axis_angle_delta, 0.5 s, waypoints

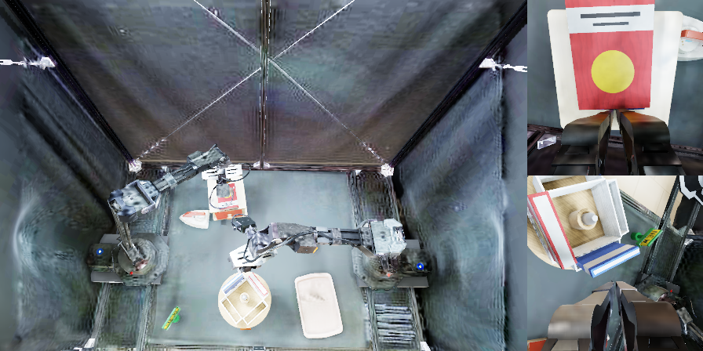R -82 59 329, -28 45 -85, -33 78 53, 0. L 291 152 140, -3 -1 -100, -17 99 0, 0. Camera -224 9 1256, 44 -1 -90, 1 -100 2

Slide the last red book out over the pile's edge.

right position: 0.7 -1.0 1.2; rotation: 0.27 -0.54 0.80 24.5
left position: -3.0 -0.6 0.3; rotation: -0.52 -0.05 -0.85 0.5
